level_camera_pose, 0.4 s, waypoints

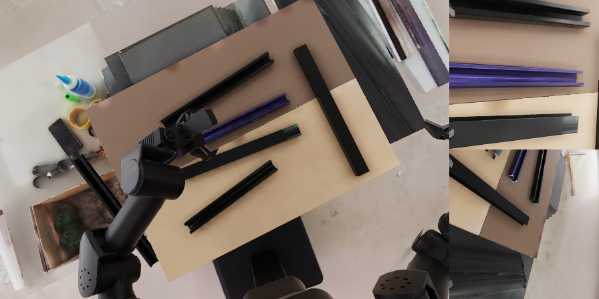R 491 702 144, -63 58 52, 64 0 77, 107. L -68 831 86, 50 84 23, 46 -3 -89, 107. Camera 919, -3 100 4, 100 3 0
R623676286437558552564500577107 L483708271550584523546497411107

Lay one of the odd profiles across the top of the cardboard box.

L484709272545586522544500410107
